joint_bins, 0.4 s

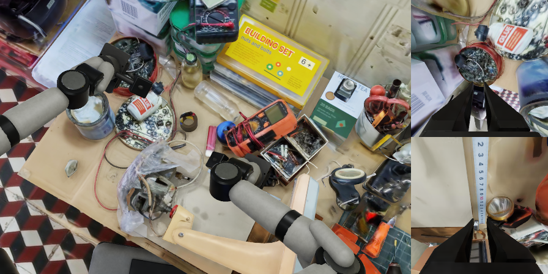R joints -47 50 -73 -114 -15 78 -62, 357 -225 49, -8 -23 -97, 95 -32 0, 26. L joints -61 36 -69 -80 -18 16 -46, 582 153 123, 41 -7 -91, -85 33 -41, 20. Camera 102 -136 1309, 28 4 -96, 17 -99 1

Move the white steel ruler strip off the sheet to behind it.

125 173 154 82 151 113 127 71 128 128 128 128 128 128 128 62
